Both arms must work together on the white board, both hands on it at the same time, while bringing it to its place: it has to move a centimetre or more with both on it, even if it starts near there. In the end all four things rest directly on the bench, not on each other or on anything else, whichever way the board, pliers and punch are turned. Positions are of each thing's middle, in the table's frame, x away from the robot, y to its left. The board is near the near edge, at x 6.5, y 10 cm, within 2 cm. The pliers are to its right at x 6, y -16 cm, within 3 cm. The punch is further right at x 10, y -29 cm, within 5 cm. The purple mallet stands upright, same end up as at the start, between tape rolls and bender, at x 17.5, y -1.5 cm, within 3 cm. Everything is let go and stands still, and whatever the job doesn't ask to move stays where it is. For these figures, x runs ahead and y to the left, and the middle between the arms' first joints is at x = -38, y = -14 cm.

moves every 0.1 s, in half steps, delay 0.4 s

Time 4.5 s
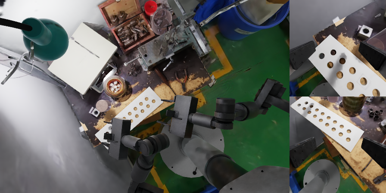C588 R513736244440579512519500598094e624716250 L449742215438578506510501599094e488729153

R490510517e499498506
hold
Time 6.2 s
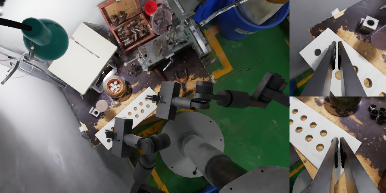C588 R502750258440579512519499598000e624713255 L450750215439579505509500600000e490731149

R500506500e500492518 L499506502
R501504503 L499504502
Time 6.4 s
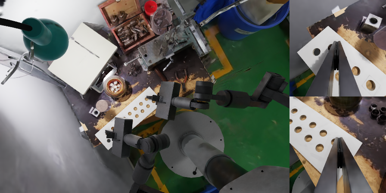C588 R502751258439579512519499598000e624713255 L450751215439579506509500600000e489731148

R504502502 L500502504
R504502502 L500500504
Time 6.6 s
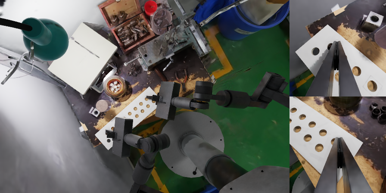C588 R502752257440579512519499598000e624713256 L451752216439579506510500600000e489731148

R503504504 L502500505
R505504504 L501502507
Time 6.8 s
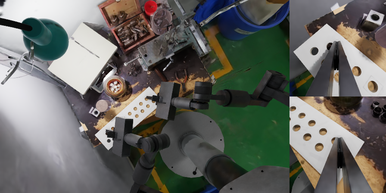C588 R502752258439579512519499598000e625713257 L451752216439579506510500600000e489731148

R507504503 L502502510
R512504503e508498515 L505500513
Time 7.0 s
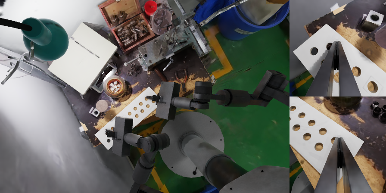C588 R502752258439579512519499598000e625713257 L450752216438579506510500600000e489731148

R515504505e511498519 L507500519e491494518
R518504509 L508500521e491494520
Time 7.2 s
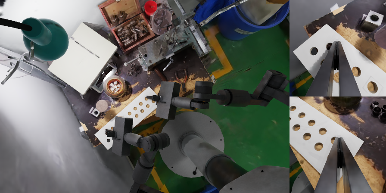C588 R502752258439578512519499598000e625713258 L450752217438578505510501600000e489731148

R519504507 L507500523
R520504505 L507502523
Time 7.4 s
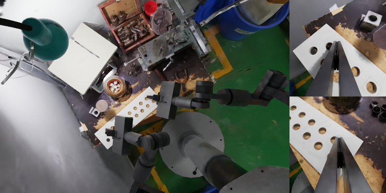C588 R503752258439578512519499598000e626713259 L450752218438578505509501600000e489730150

R520506505 L509502522
R520504505 L509500522
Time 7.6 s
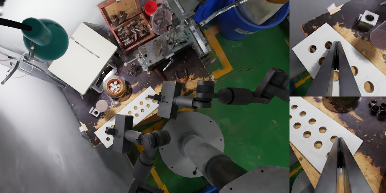C588 R505752259439578512519500598000e628713260 L451752220438578505509501600000e489730152

R520504505 L509500524
R520504505 L509502522e490492522
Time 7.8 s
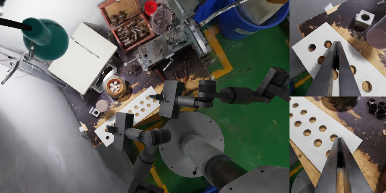C588 R506752259439578512519500598000e629714261 L452752223438578505509501600000e489729154

R517504506 L507502519e485492517
R515506505 L504500515
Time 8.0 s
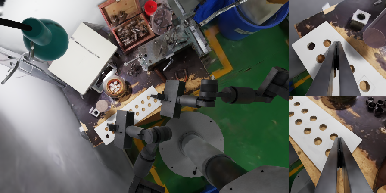C588 R508752260438578512519500598000e631714261 L452752225438578505509501600000e490729156

R512504503 L505500509
R508504502 L502502505
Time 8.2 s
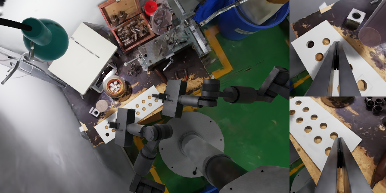C588 R510752260438578512519500598000e633715262 L454752227438578505509500600000e489728158

R504504500 L503490504
R504504502 L503476499e482492514
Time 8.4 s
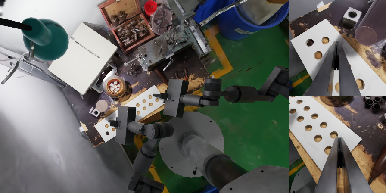C588 R511752260438578512519500598000e634715262 L454752229438578505509500600000e489727159

R504504502 L503476495498500499518e481492513
R502504501 L500476496499500502518
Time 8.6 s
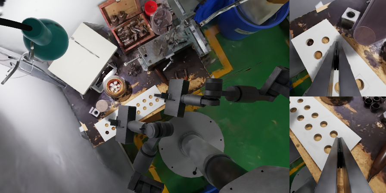C588 R512752261438578512519500598000e634715262 L454752229438578505509501600000e489727160

R502504501 L503476495500500500507
R504504502 L503474495
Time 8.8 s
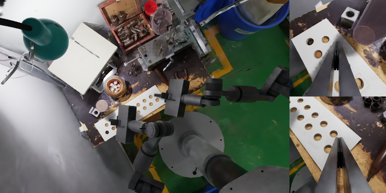C588 R512752261438578512519500598000e634716262 L455751230439579505510501600000e488726161

R504504502 L505474494500500500540
R502504501 L506476492499500502540
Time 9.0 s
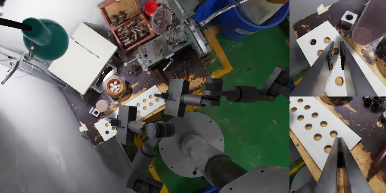C588 R512752261438578512519500598000e634716262 L455748229439579505509501600018e487726162

L504478491500500500540
R504504502 L504476491500500500534
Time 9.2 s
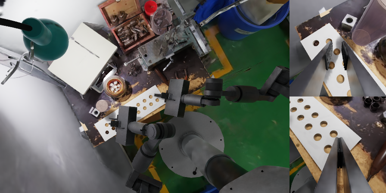C588 R512752261438578512519500598000e634716262 L455746228439579505509501600018e486725163

R506482496 L509466485500500500518
R510462494 L516456481
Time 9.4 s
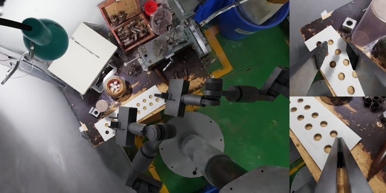C588 R512752261438578512519500598000e634716262 L456743227438579505509501600058e486725164

R511458490500500500514 L517454477
R511458485500500500510 L518456475e526496515
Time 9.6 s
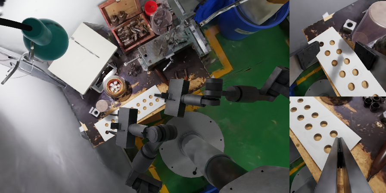C588 R512752261438578512519500598000e634715262 L457740226438579505509501600089e486724165

R512466484500500500537 L516462476e532500511
R514472484500500500534 L516468479
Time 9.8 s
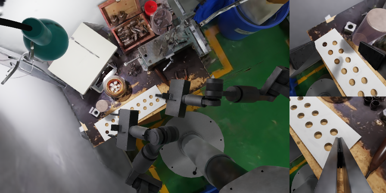C588 R514750260440579512519499598000e634715263 L458736224439579505509501600092e487724167

R509484491500500500516 L510484489
R501496498 L501498498
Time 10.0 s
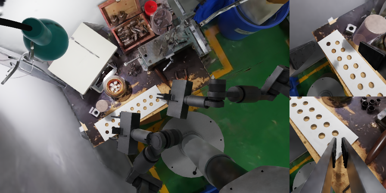C588 R516746258440579512519499598012e633714263 L460730222438579505510501600092e489723169

hold
hold
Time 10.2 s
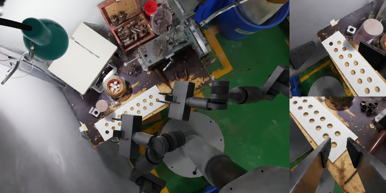C588 R517743257440579512519499598046e633714264 L462727219439579505509501600092e491723170

hold
hold
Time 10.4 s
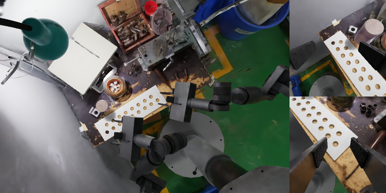C588 R517742256440579512519499598046e633714264 L462727218439579504509501600092e491723170

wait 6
R504500535492518494500e487494499
R519506602473558483500e461480495
R536510625461582475500e444470492
R537508581468564478500e453472491
R518502528487526490500e479488497
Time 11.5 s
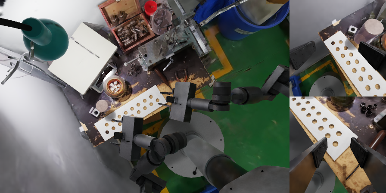C588 R518742259442581513524502597046e631713263 L462727219439579505509501600092e491723170

R503500504
hold
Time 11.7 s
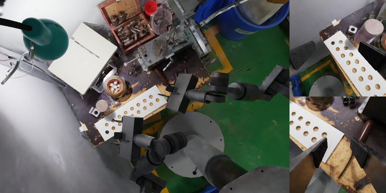C588 R522744274456588517555512583046e626711263 L462727219439579505509501600092e491723170

hold
hold
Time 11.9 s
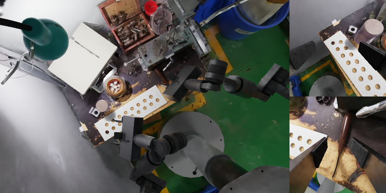C588 R524743278461591517565514575046e623709262 L462727219439579505509501600092e491723170

R499508502
R499518502
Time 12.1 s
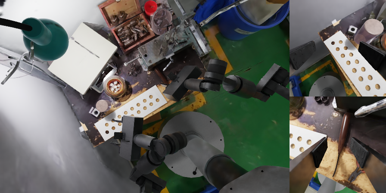C588 R524743278461591517565514575046e623709262 L462727219439579505509501600092e491723170

R499520502
R499522502
R499522502
R502522501
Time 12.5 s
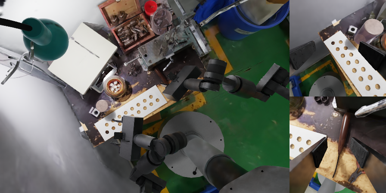C588 R523745278461591517564514575046e623709262 L462727219439579505509501600092e491723170

R502518501e515504509
R500516500e512502512
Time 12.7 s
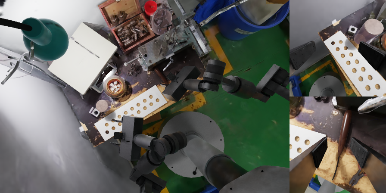C588 R523747278461591517564514575046e624710261 L462727219439579505509501600092e491723170

R499512502
R501508503
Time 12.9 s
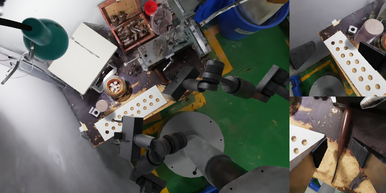C588 R523749278461591517564514575046e625710261 L462727219439579505509501600092e491723170

R500504500499500502460
R500502500499500502460
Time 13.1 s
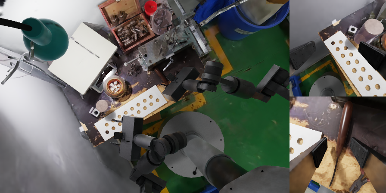C588 R523752278461591517564513575046e626711262 L462727219439579505509501600092e491723170

R502502501500500500474
R500500500500500500484
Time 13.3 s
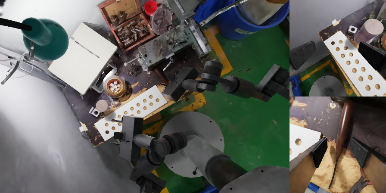C588 R523752279461591517564513575046e626711262 L462727219439579505509501600092e491723170

R501500498500500500484
R500500500500500500484
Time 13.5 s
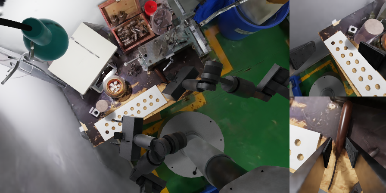C588 R523753279461590517565514575017e626711262 L462727219439579505509501600092e491723170

R503488499
R506474496
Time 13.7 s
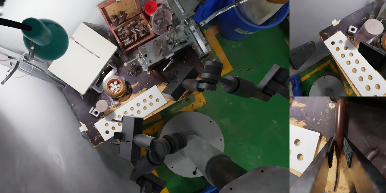C588 R523753279461590517565514575017e626711262 L462727219439579505509501600092e491723170

R514468493
R521462492
R513478495
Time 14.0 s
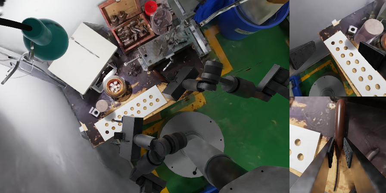C588 R524752278461591517564514575017e626711262 L462727219439579505509501600092e491723170

R503496499
hold
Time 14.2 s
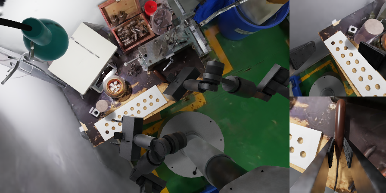C588 R525749277461591517564514575017e626710263 L462727219439579505509501600092e491723170

Re502496510
R517500510500506500490e510506498
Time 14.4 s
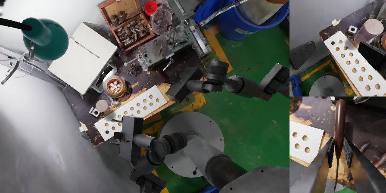C588 R527745277461590517564514575017e626710263 L462727219439579505509501600092e491723170

R561498535500522500490e534526489
R610500558498542499490e560538490
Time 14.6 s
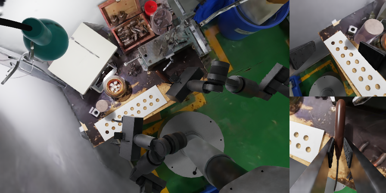C588 R527745277461590517564514575017e627710264 L462727219439579505509501600092e491723170

R640500568500550500490e574542488
R640500559501548498490e574538488
